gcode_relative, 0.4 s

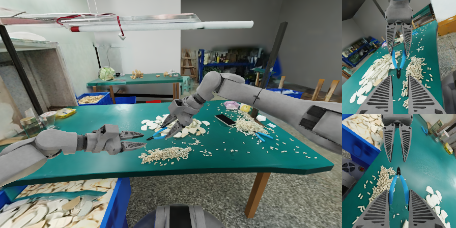R 352 60 143, 21 61 -77, 79 35 49, 52. L 306 171 127, 57 -72 -39, -79 -37 -49, 40. Base. Camera -241 22 520, 90 1 -43, 0 -100 -3

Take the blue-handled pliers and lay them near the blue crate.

T1 G91 G1 X0.0 Y0.0 Z0.0 A0.0 B0.0 C0.0 S31.8
T2 G91 G1 X20.2 Y-25.3 Z-6.9 A0.2 B-0.3 C0.0 S40.2
